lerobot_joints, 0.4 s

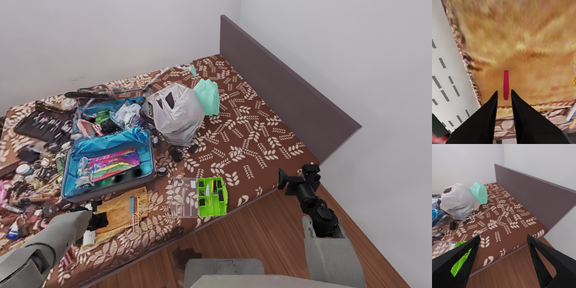R joints 30 -2 -2 125 -5 -27 1, 449 -232 430, 93 2 -37, 1 -100 -4, 89. L joints 16 48 -56 -31 71 35 15, 334 656 17, 3 0 -100, 26 -96 1, 25. Torso joints -171. Base. Camera 158 60 1038, 56 0 -83, 0 -100 0
{"right_j1.pos": 30.1, "right_j2.pos": -2.4, "right_j3.pos": -1.9, "right_j4.pos": 125.3, "right_j5.pos": -4.9, "right_j6.pos": -27.1, "right_j7.pos": 0.7, "right_grip.pos": 99, "left_j1.pos": 15.6, "left_j2.pos": 47.9, "left_j3.pos": -55.6, "left_j4.pos": -31.1, "left_j5.pos": 70.8, "left_j6.pos": 35.1, "left_j7.pos": 14.7, "left_grip.pos": 27, "t1.pos": -171.3, "forward.pos": 0.0, "left.pos": 0.0, "turn_left.pos": 0.0}

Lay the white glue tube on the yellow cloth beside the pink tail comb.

{"right_j1.pos": 30.1, "right_j2.pos": -2.4, "right_j3.pos": -1.9, "right_j4.pos": 125.3, "right_j5.pos": -4.9, "right_j6.pos": -27.1, "right_j7.pos": 0.7, "right_grip.pos": 99, "left_j1.pos": 15.7, "left_j2.pos": 47.9, "left_j3.pos": -55.6, "left_j4.pos": -30.8, "left_j5.pos": 70.8, "left_j6.pos": 35.1, "left_j7.pos": 14.9, "left_grip.pos": 29, "t1.pos": -171.3, "forward.pos": -0.1, "left.pos": 0.0, "turn_left.pos": 0.0}
